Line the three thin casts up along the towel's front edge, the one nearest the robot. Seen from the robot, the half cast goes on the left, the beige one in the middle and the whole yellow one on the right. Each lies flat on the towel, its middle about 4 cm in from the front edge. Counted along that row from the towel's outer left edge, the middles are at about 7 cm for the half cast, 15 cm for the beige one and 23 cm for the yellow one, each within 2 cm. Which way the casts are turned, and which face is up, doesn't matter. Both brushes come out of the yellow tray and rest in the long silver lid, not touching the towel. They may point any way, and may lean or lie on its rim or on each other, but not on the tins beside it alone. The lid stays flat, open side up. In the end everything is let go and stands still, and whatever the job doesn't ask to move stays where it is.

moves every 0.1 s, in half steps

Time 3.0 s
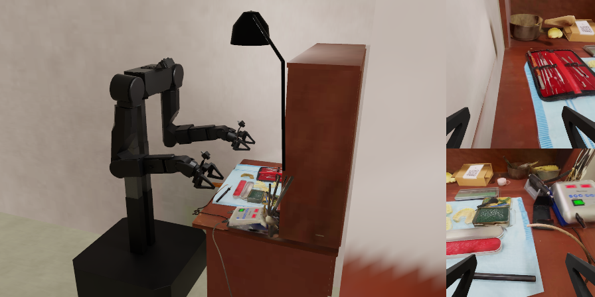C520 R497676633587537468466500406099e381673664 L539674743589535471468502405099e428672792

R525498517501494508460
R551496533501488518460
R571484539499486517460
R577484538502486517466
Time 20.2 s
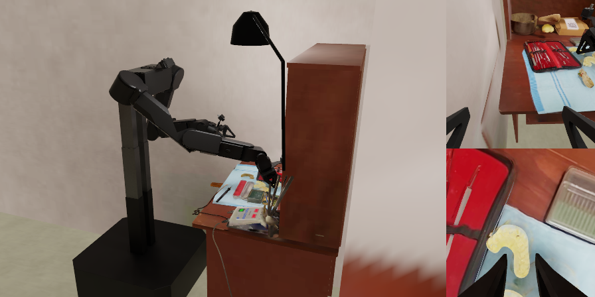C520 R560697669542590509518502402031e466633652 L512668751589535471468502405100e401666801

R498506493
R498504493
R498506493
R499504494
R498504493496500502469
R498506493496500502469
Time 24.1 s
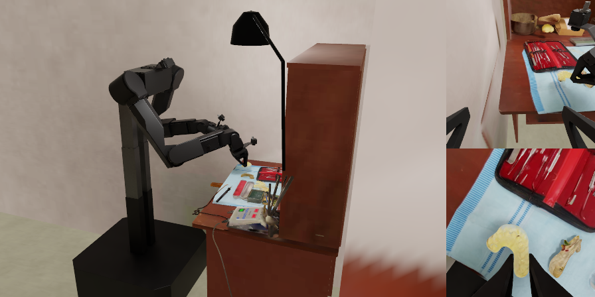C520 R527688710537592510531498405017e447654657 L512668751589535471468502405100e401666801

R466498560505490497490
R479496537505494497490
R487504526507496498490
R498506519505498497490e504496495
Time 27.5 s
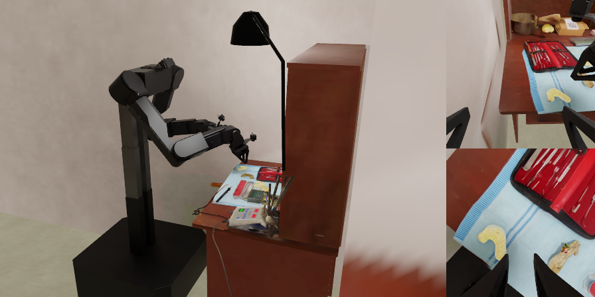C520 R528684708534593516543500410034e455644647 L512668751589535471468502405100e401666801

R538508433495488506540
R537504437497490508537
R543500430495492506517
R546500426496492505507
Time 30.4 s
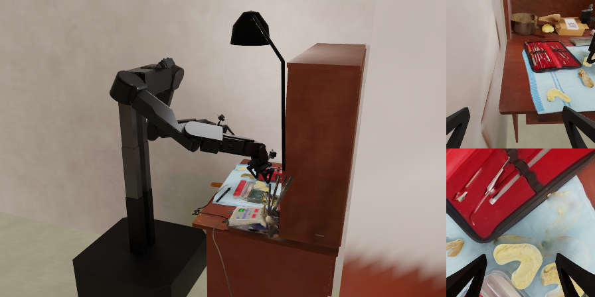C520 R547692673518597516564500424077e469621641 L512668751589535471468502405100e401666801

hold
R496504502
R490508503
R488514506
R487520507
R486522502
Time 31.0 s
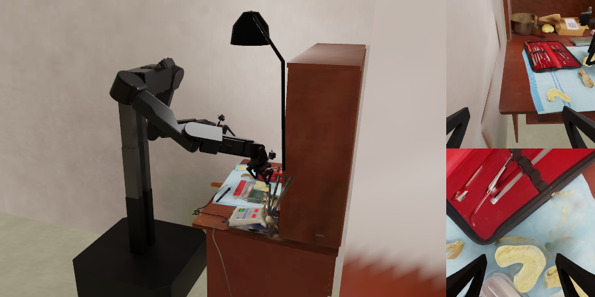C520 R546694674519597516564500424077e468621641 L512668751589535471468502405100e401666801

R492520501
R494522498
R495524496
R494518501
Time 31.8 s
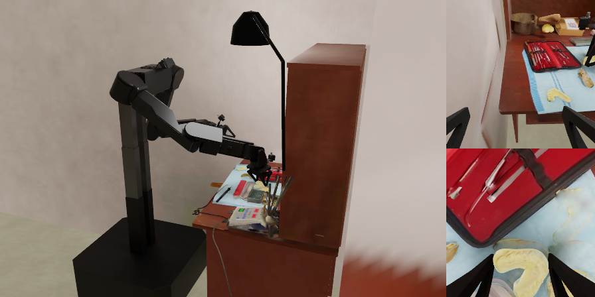C520 R546697674519597516565500424059e469622642 L512668751589535471468502405100e401666801

R497506500502502501460
R497506500502502501460
R496506502502500501460
R496506502
R497506500
R497506500
R497506500
R497506500
R497506500
R497506500
R497506500
R502496501
R507488501
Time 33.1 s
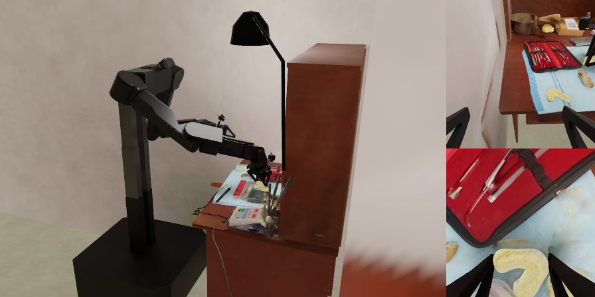C520 R546697674519597516565500424059e469622642 L512668751589535471468502405100e401666801

R509468502
R510452500
R512434502
R516416500502500494490
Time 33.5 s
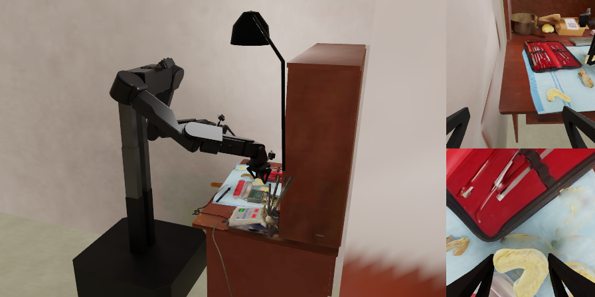C520 R545694675515598515565502424059e469621642 L512668751589535471468502405100e401666801

R496432502502484491490
R474456513505468491490
R455478515504462495490
R448488515501462498490
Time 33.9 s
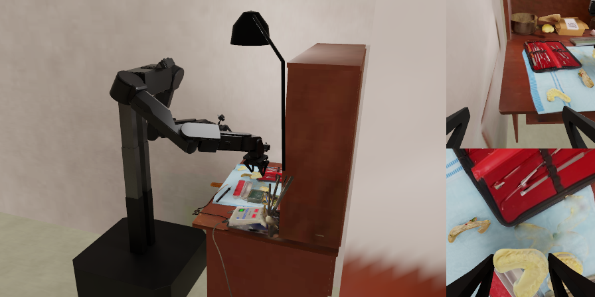C520 R542685676516597519576500435059e466620635 L512668751589535471468502405100e401666801

R442494518501462498490
R441496520503464500490
R442494518503464500490
R444494517501462498490
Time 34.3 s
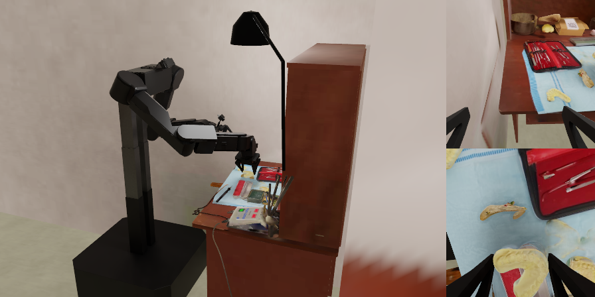C520 R530685679509597522592501460059e462621630 L512668751589535471468502405100e401666801

R442494518501462498490
R441496517501462498490e479512481
R442496515501462498490e481512482
R444496517503464500490
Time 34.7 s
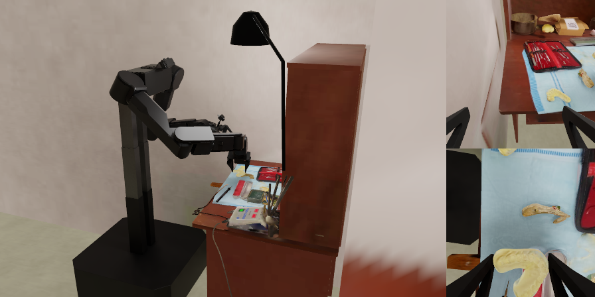C520 R518685683502597524599501486059e460622628 L512668751589535471468502405100e401666801

R456504511501468498490
R461516507500472497490
R475514503500486500490
R483520502
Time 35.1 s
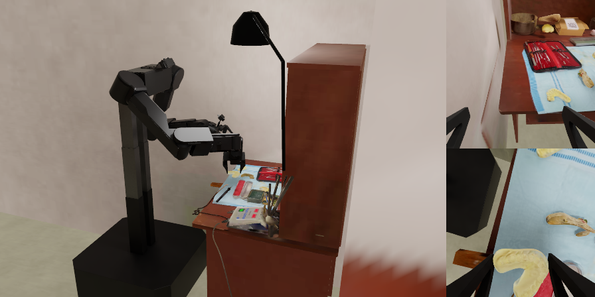C520 R513688685499597524600501500059e459623627 L512668751589535471468502405100e401666801

R494522498
R494526498
R494524498
R497518500
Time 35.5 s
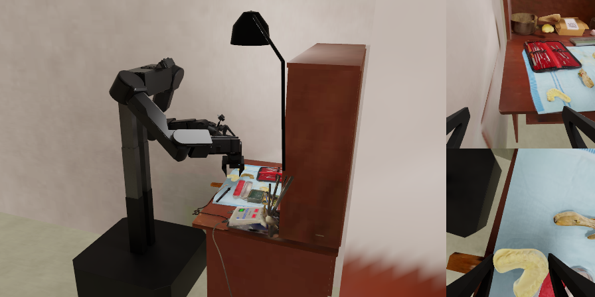C520 R512692684499597524600501501059e458625628 L512668751589535471468502405100e401666801

R498512503
R499512504
R499514504
R498516503
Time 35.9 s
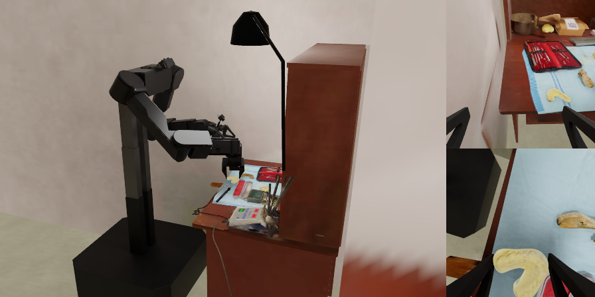C520 R512695684499597524600500501059e458626628 L512668751589535471468502405100e401666801

R498510503
R498504503
hold
R499500504501500498514
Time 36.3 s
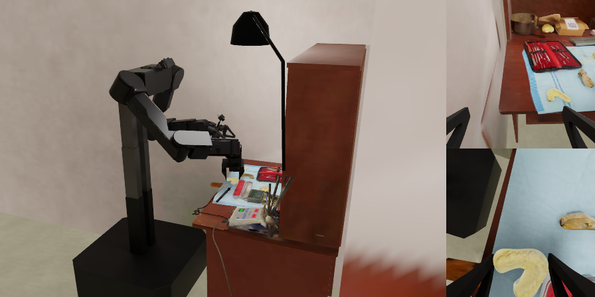C520 R512696684499597524600501501059e458627629 L512668751589535471468502405100e401666801

R500500503501500498512
R499498502501498498511
hold
hold
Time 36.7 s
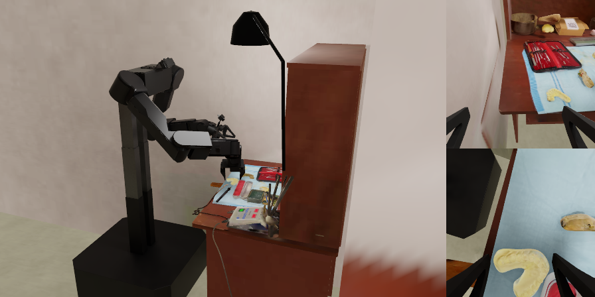C520 R512696685499597524600500501069e458627629 L512668751589535471468502405100e401666801

hold
hold
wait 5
R504482501
R507464501
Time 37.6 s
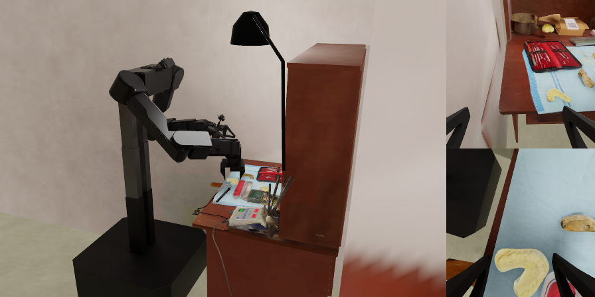C520 R511696685499597524600500501069e458627629 L512668751589535471468502405100e401666801

R508438503
R512418494
R530438462496502492500
R541472438490504490500
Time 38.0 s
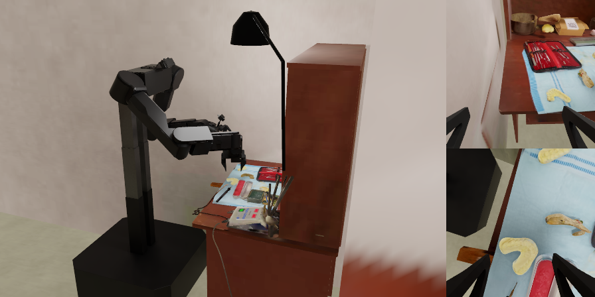C520 R513684684501597524600499502069e459622626 L512668751589535471468502405100e401666801

R545492424486508492500
R549496416488510493460
R553492414489510491460
R551492413487512490460
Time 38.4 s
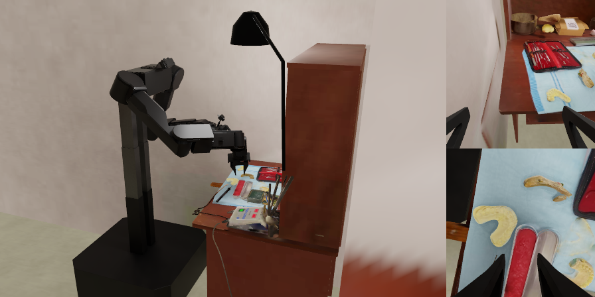C520 R521684672508598517600492500027e459618624 L512668751589535471468502405100e401666801

R550494414486512492480
R547494418488510493500
R549492416489510491500
R546492419489510491500
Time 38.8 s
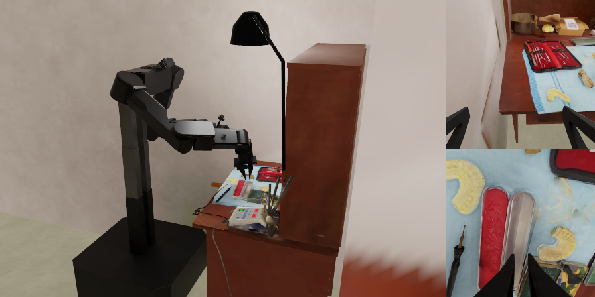C520 R530684659515598510599485497014e461614623 L512668751589535471468502405100e401666801

R545492418488510493500
R543496414485510493500
R543496417486510492500
R544496422488508493500
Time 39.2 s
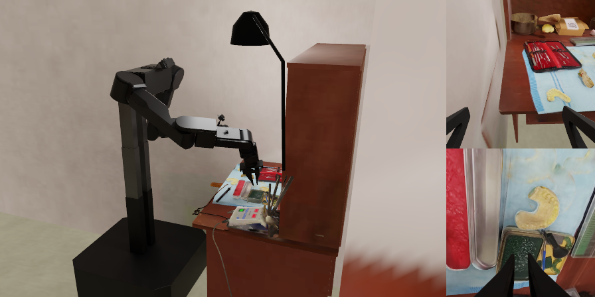C520 R537685644521598502598479494014e463608624 L512668751589535471468502405100e401666801

R543494427488508493500
R530492452491508495500
R524500460492506497500
R525508461492504497500
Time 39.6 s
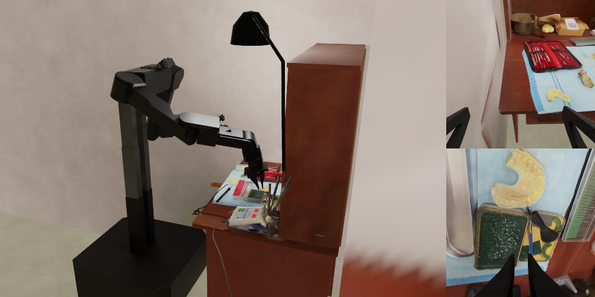C520 R542686636525597498597475493014e466605626 L512668751589535471468502405100e401666801

R526508457490506497500
R524502460491506495500
R519500464492506497500
R514498470494504498500
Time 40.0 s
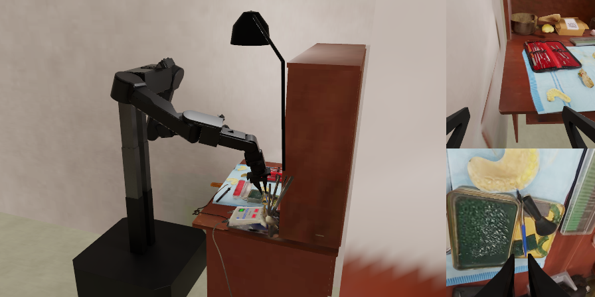C520 R545689631527596494596473492014e469604630 L512668751589535471468502405100e401666801

R512498482
R512500489
R509504492
R506508492
